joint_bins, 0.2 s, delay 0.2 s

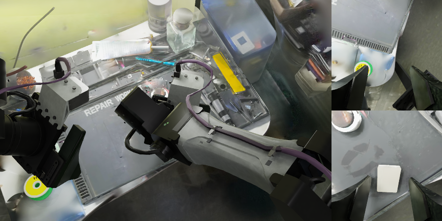R joints 44 113 73 -34 31 59, 328 -20 20, 52 -21 -83, -34 -94 2, 62. L joints 0 83 71 -67 30 43, 260 189 155, 17 -50 -85, -74 -64 23, 69. Camera 53 35 806, 39 -4 -92, -11 -99 0

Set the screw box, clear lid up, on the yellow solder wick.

128 128 128 128 128 128 180 128 128 128 128 128 128 203
